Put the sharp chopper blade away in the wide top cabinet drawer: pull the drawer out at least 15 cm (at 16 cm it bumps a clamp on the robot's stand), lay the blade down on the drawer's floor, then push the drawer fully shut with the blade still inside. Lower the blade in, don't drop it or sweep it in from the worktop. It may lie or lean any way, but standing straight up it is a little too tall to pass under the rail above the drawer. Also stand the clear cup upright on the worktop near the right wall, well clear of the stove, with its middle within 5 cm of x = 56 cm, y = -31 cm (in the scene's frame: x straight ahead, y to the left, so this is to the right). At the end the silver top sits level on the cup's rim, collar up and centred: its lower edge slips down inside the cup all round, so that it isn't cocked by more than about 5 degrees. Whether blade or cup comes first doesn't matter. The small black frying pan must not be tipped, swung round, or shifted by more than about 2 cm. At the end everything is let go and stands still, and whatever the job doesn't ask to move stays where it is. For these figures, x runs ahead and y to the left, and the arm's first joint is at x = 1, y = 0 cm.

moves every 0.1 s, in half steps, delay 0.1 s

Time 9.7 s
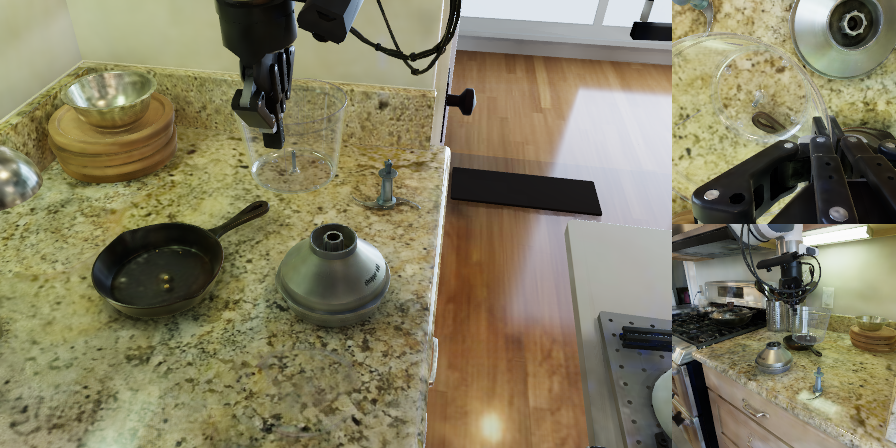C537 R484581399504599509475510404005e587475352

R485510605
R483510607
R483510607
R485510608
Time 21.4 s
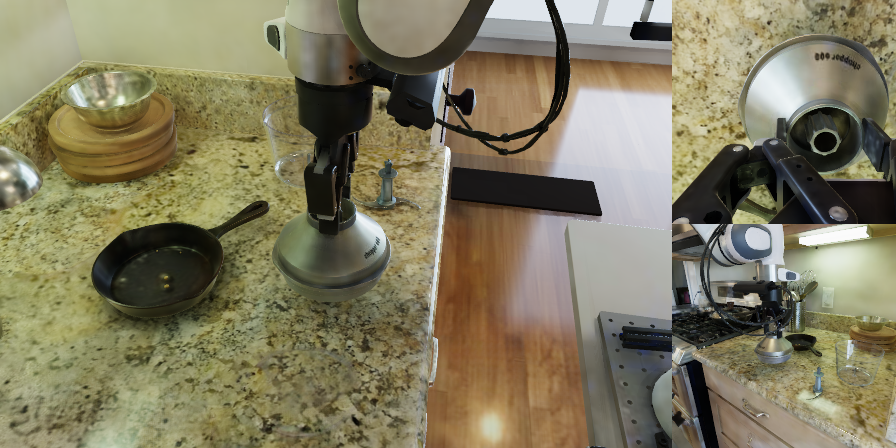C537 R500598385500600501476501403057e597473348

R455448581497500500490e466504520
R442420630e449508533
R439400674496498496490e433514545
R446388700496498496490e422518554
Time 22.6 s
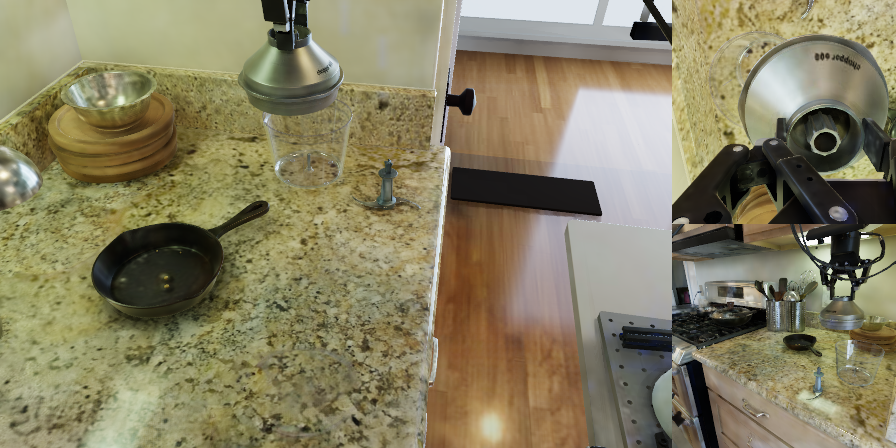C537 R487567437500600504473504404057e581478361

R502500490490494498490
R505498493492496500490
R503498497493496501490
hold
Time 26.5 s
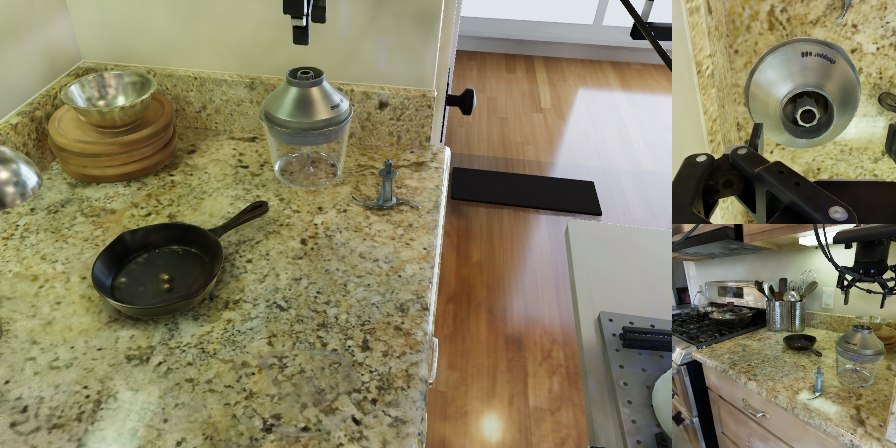C537 R493571451499600499475499403087e578481368

R535504485
R529510490
R527512491
R526508493
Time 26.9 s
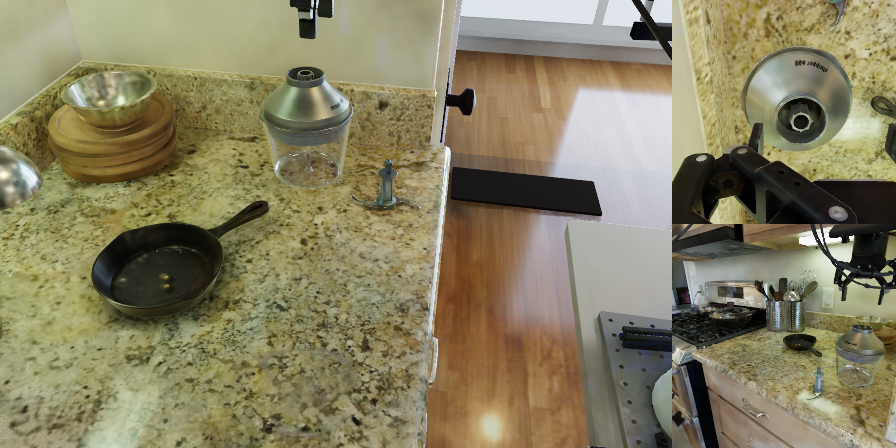C537 R495570449499600499475498403087e580480366

R520506493
R512500495
R503498497
R497498500
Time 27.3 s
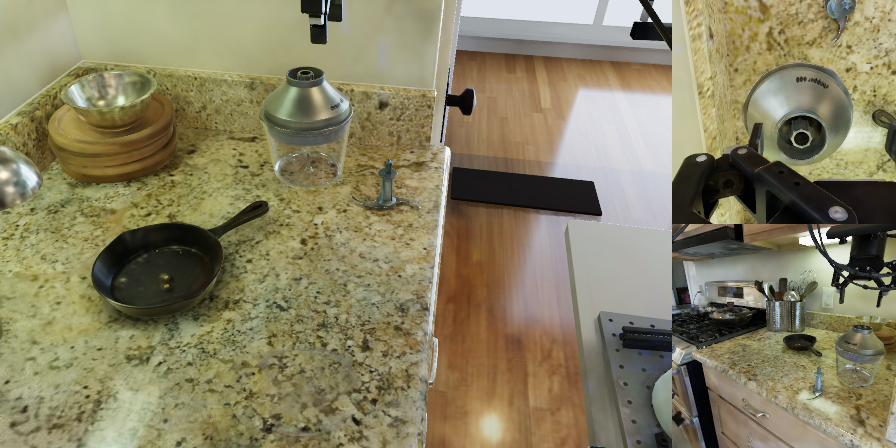C537 R498571449501600499476499403087e581479366

R493500501
R494502503
R496502504
R496502504
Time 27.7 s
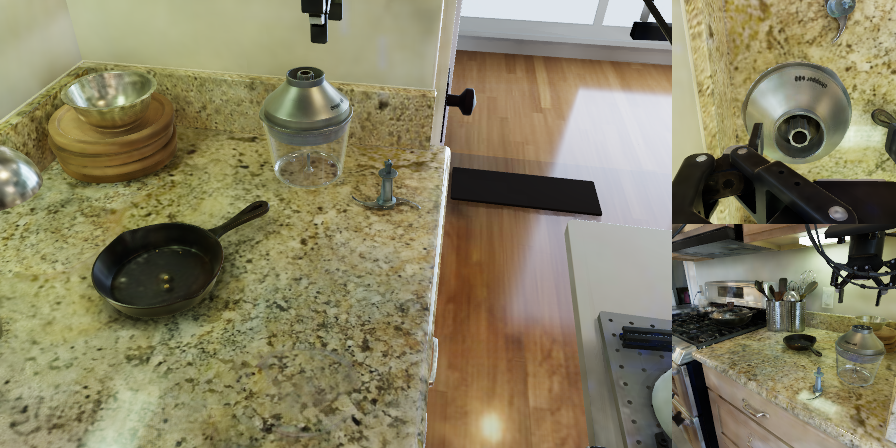C537 R498570448500600500476500403087e582479365

R497502503
R497502503
R497502503
R497502503
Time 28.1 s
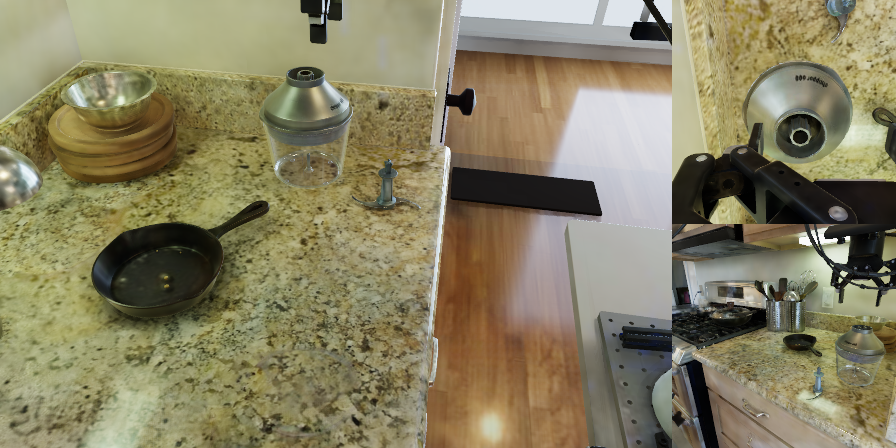C537 R498570448500600500476500403087e582478365

R518512484494510503500
R536522465490518504500
R554530446485524508500
R563530432482528510500
R568526423482530513500
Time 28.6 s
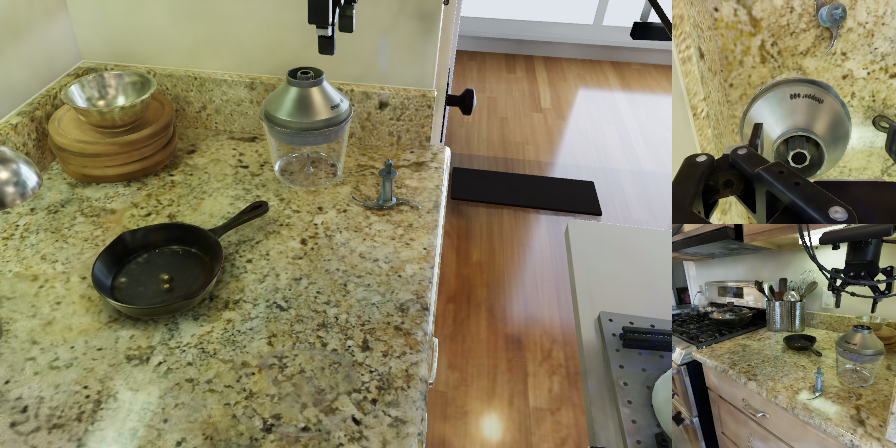C537 R503574445501600497468497405087e584478364

R569522421481532515500
R569520419481532515500
R571520420481532515500
R569522421482532513500
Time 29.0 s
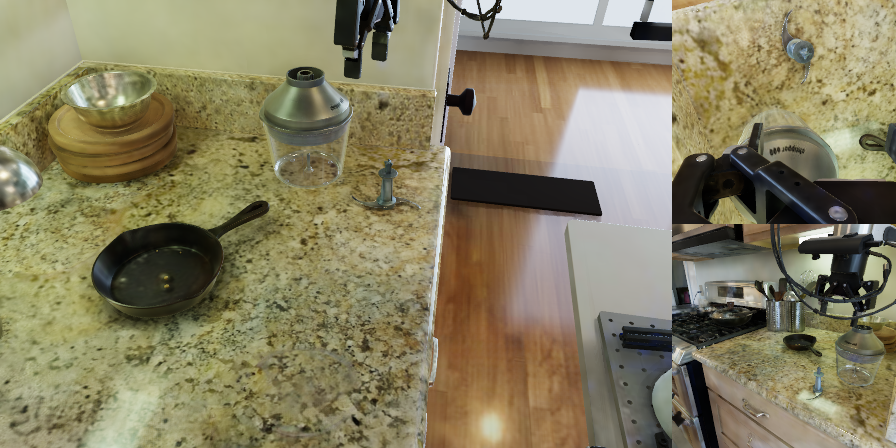C537 R512580436496599489454488412087e592475359

R568522423482534513500
R566522424484534515500
R565522425482534516500
R565522425482534516500
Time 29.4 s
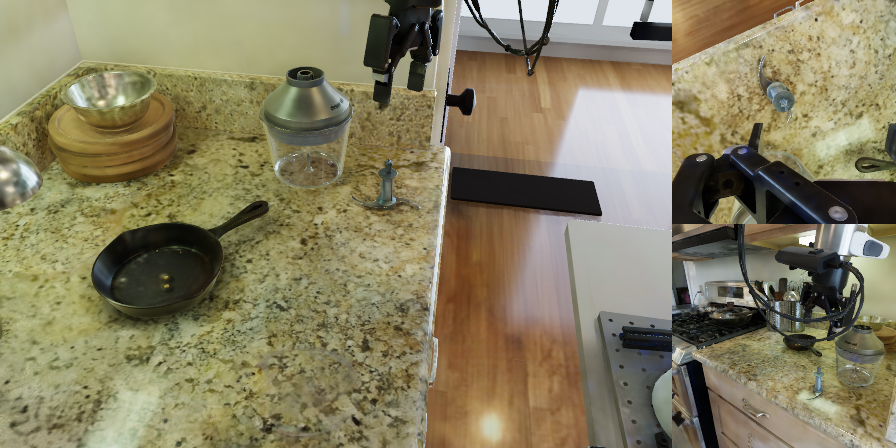C537 R522585426490598481441479422087e601474354

R563522427482536516500
R562522428481538515500
R559524428481538515500
R555526429481540515500
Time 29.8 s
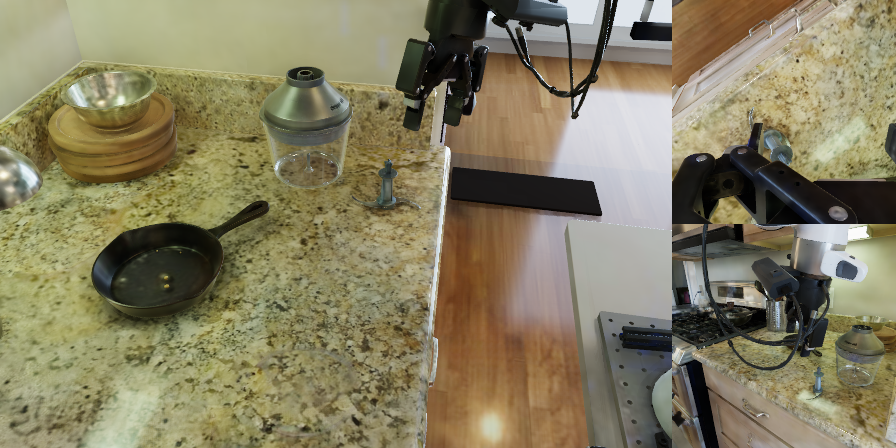C537 R532591416482595475430470435087e609473348

R553528430481542517500
R549532432482542516500
R546534434482542516500
R540538437484540515486
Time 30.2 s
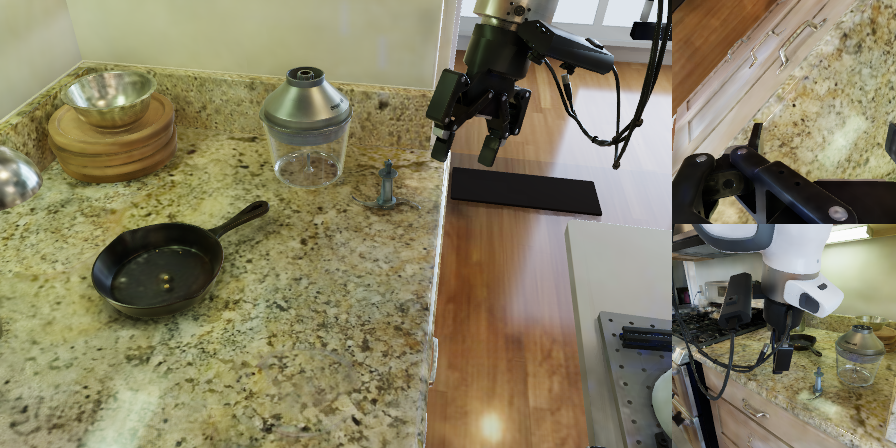C537 R540599406473591469421461453087e616474344

R534542439484538515486
R527546443485538513478
R522552447485538513488
R512556454485538513479
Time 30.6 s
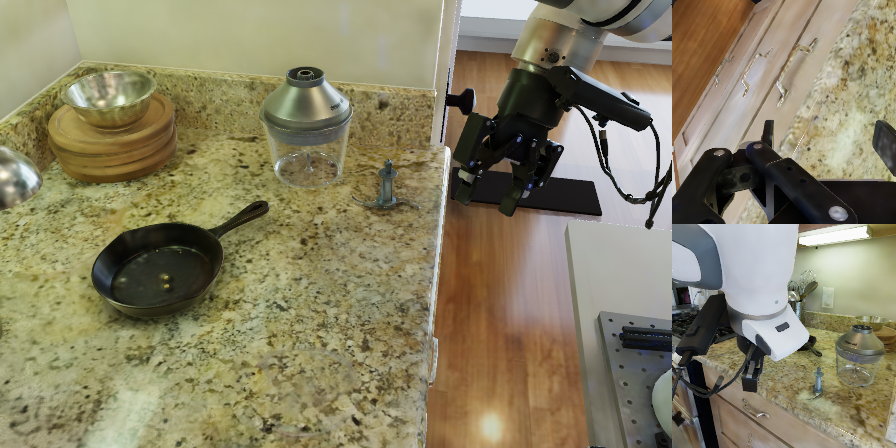C537 R546608396464587467416454472069e621475341

R503562459485536516486
R496568463485534516478
R495576467484534512485
R494582473484534509478
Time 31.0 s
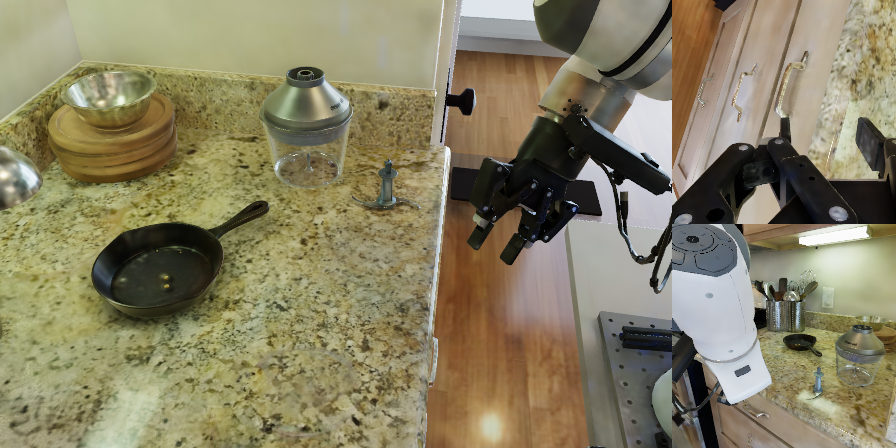C537 R547617387451581467416446493049e620475345

R493586480484532506483
R491594484493528507486
R486596491501526510495
R474590502511520515500
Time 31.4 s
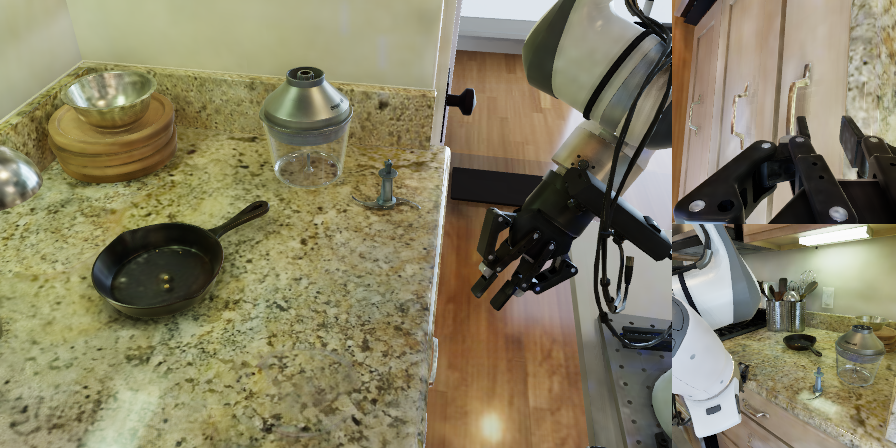C537 R546629380441575470419442513026e606474356

R468580515516516515500
R466570522521512514500
R470550527517506509500
R468542524517504509500
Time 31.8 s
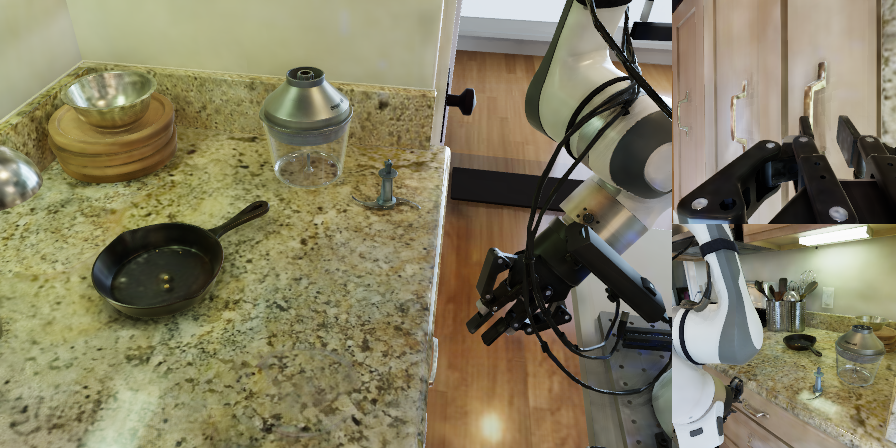C537 R545640376435573479424437518024e585478364

R465534524515504511500
R465530521514504512500
R468526518512504511500e446532530
R469524520512504511500e453530529
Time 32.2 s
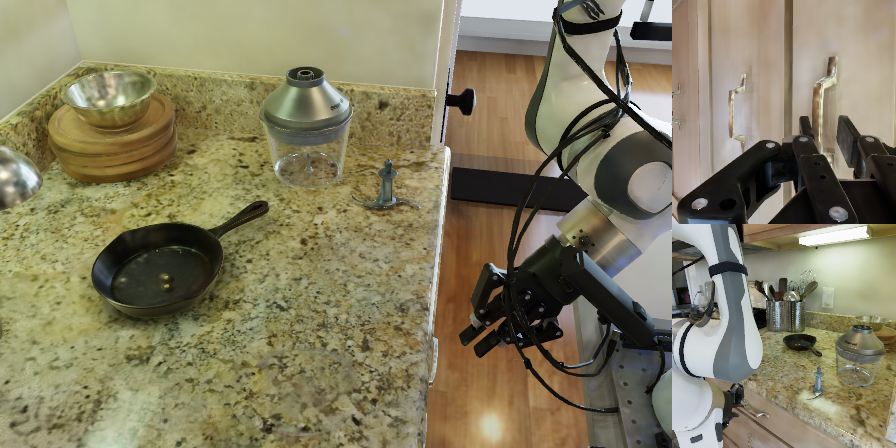C537 R543644376433572483426435516024e575482367

R469522523512506511500
R472520525514506512500
R472518525512506511500
R475514526509506510500
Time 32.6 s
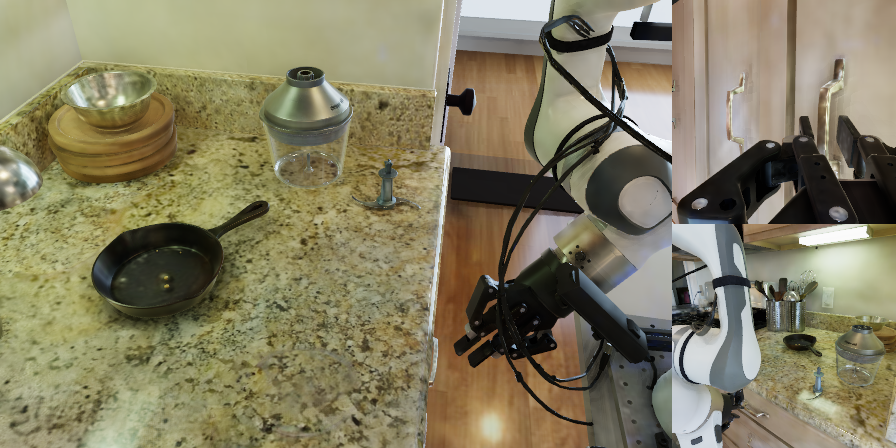C537 R541648375432571485427433515024e569485368

R477508526508504509500
R479504527508504509500
R479500530508504509500
R477498529508504509500
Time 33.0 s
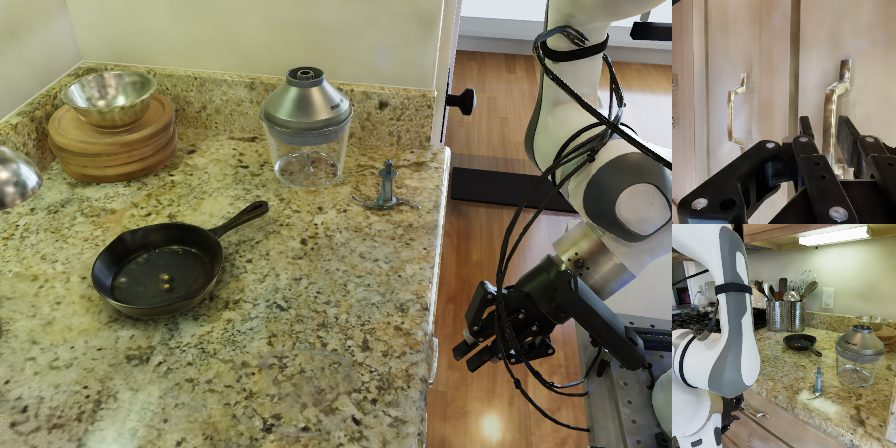C537 R541649375431571486427433515024e567486370

R479498527508504509500
R483500523507504507500
R491500514504504504500
R495502507
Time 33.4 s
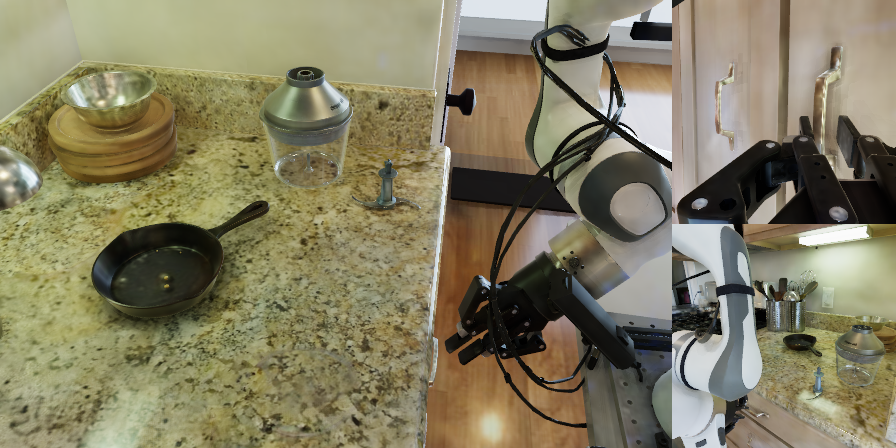C537 R539649378428569489430430514024e566487371

hold
hold
hold
hold
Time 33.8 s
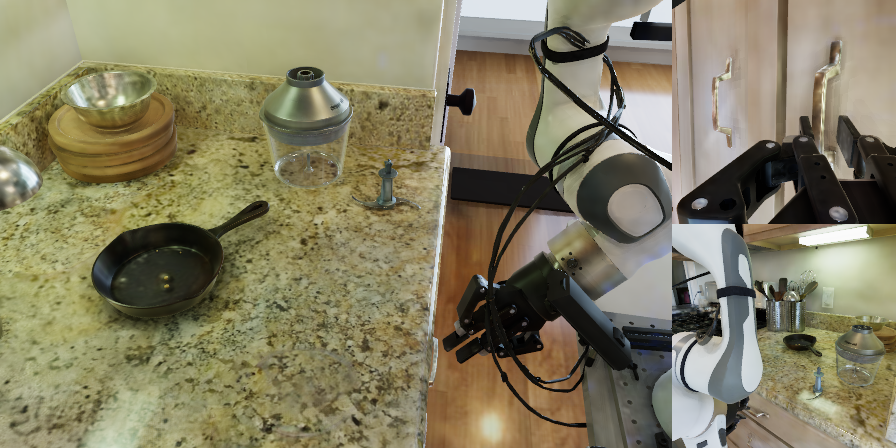C537 R538649379428569490431429514024e566488372

hold
R494502500
R489508502
R484518501
R482526498
R479532495
R478534493
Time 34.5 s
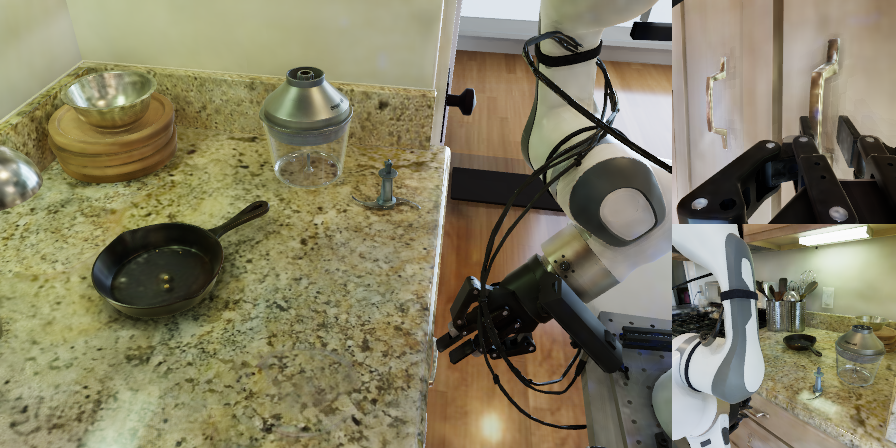C537 R536650379427568491431429515024e564489372

R479532495
R482530495
R486524494
R489518494
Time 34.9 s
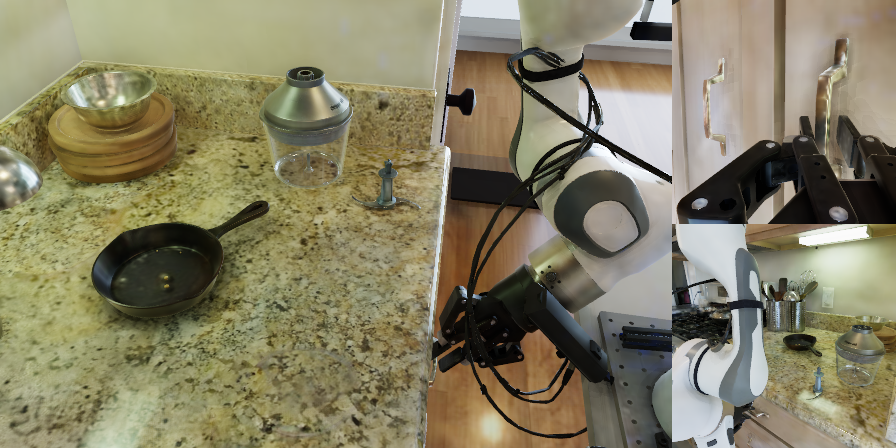C537 R533654379427568491431429515024e559493373

R493512493
R495506494
R497504494501496499475
R497502494501496499475
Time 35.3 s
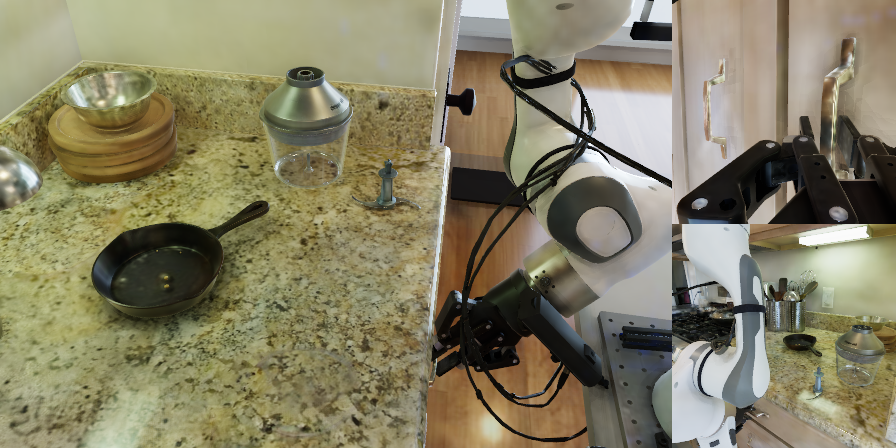C537 R532656379428568491431429515023e557494373

R499502496500498497478e501498499
R502504493500498497487e501500499
R503504494500498497488
R503504494500498497488
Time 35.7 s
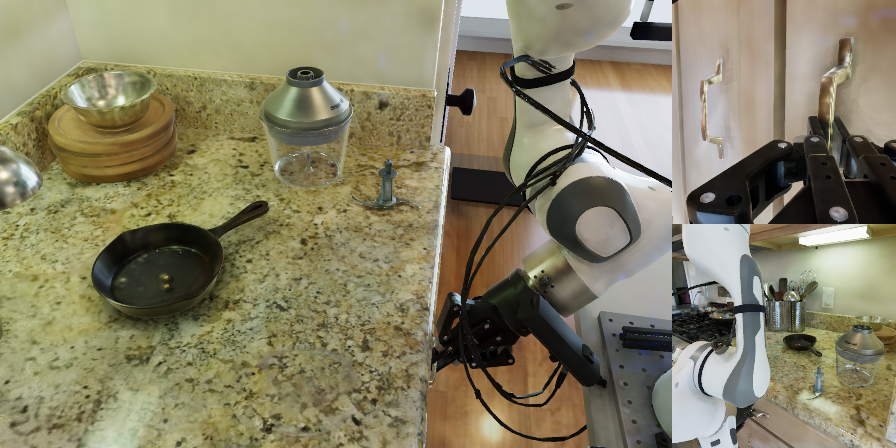C537 R531656379427568491432429515011e557494373

R503504494500498497488
R503504494
R503504494
R503504494
R503504494
R523504490497498484490
R543504485494498470490
R565504482492498459490
R583502479490498450490
R595502476489498446490
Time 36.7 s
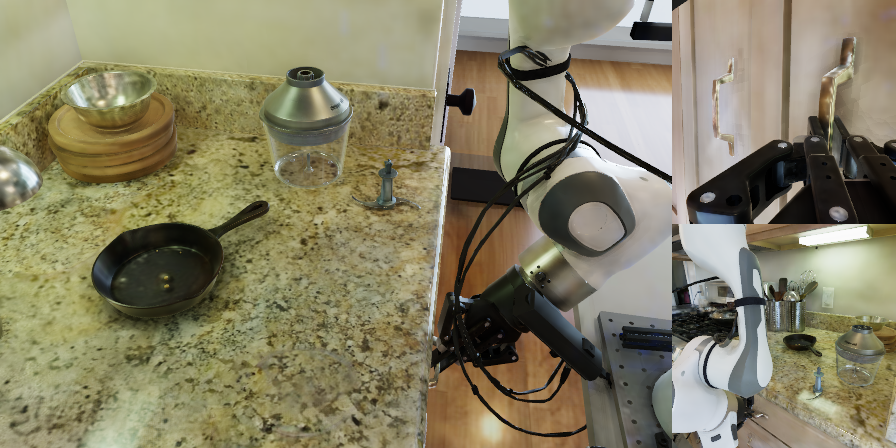C537 R533656379434574490425435515011e559492371

R603500474487498444490
R592500476489500456490
R579498480492500470490
R557498483494500481514
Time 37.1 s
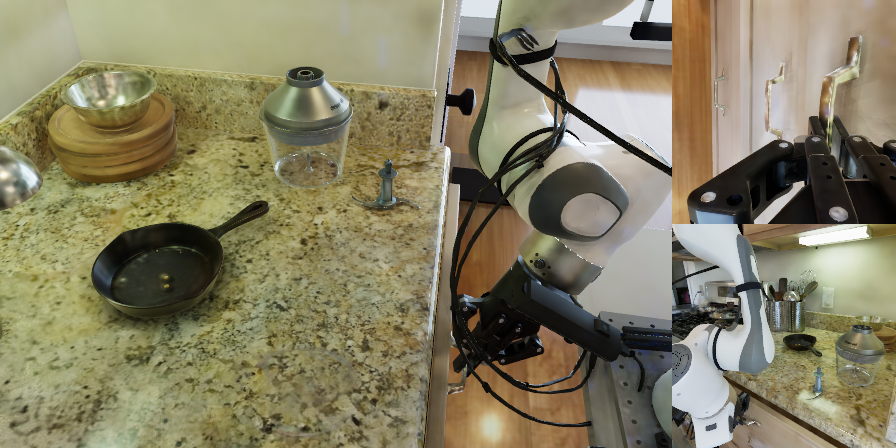C537 R543656377451586486413453517010e563487366

R545498487494500487507
R535498488496500490507
R526496490496500493500
R525496491496500493500
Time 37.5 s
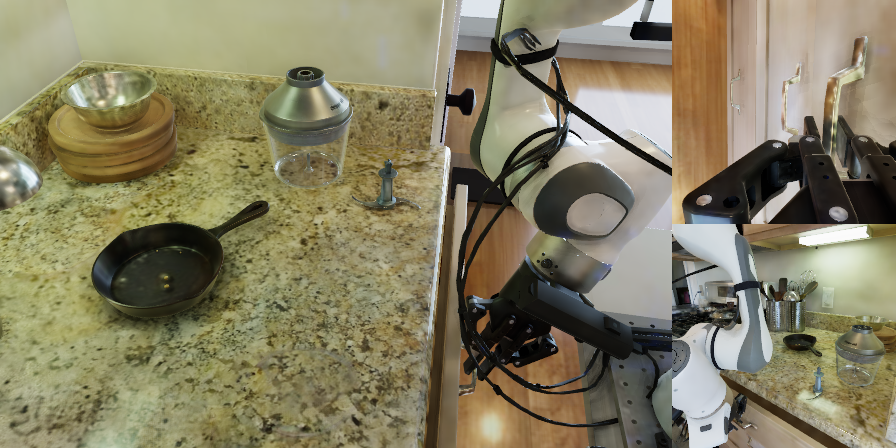C537 R546656376454588486412457517017e564487366

R525496491496500493500
R523496493496500493500
R520496493
R513496494
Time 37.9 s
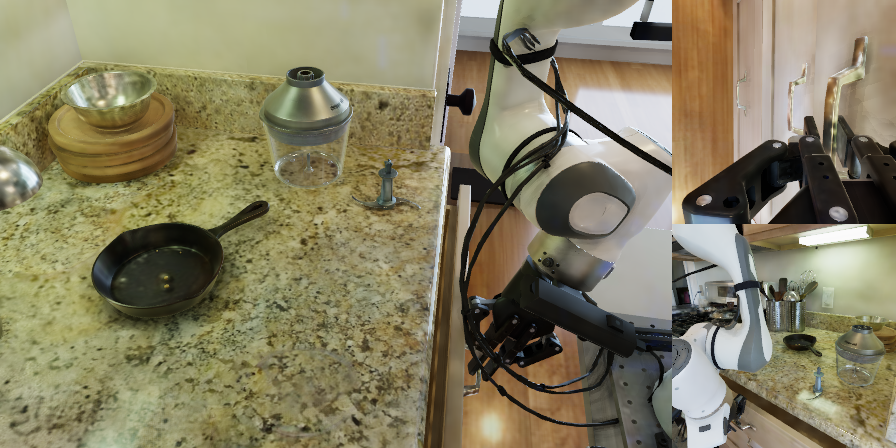C537 R548656376457589485410459518017e564487366

R504496496
R504474502494496505500
R504450507487494509500
R505430520484492512500
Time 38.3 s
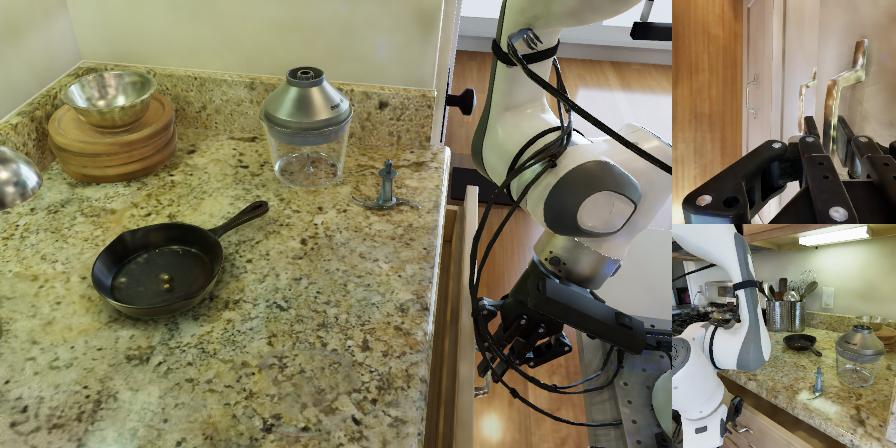C537 R551655374459589481409462517017e566486366

R503414533485496516500
R498406545485498519500
R492402551485500522500
R486400553485500522500
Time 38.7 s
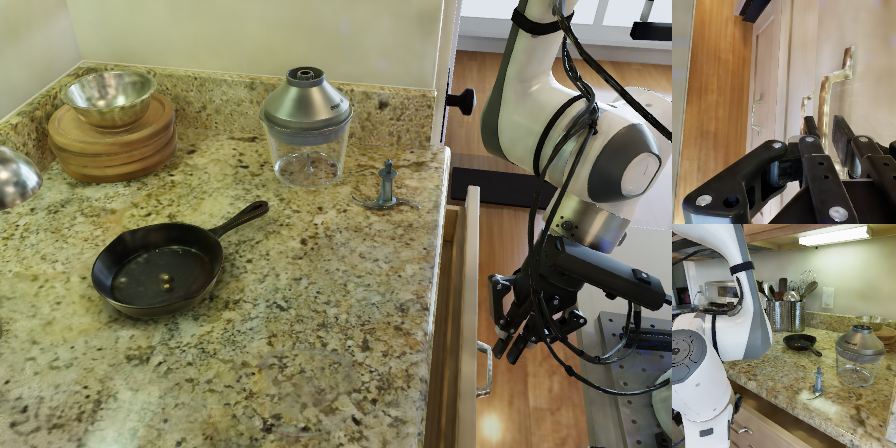C537 R555647377460586469408463515017e579480365

R482398549483500523500
R478422536488502519537
R476444524492504518537
R478466512496506514534
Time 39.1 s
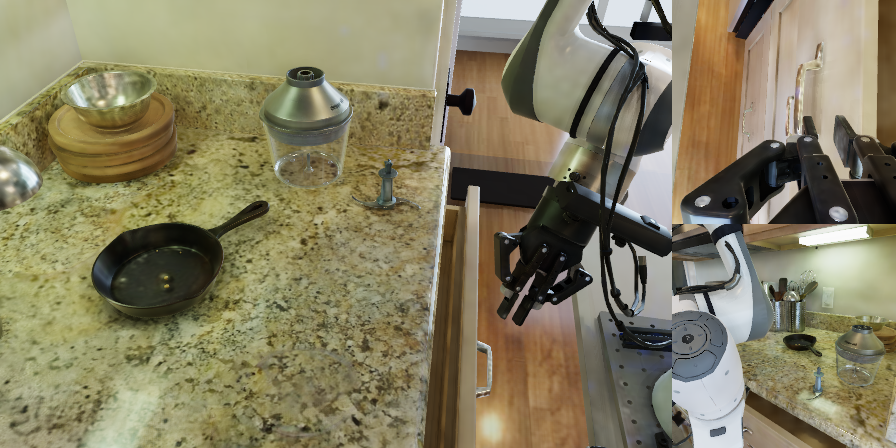C537 R556636382457582462410459515024e594475362

R481478509497504511525
R484484512497504508517
R484484515497504508508
R485486516497504508500
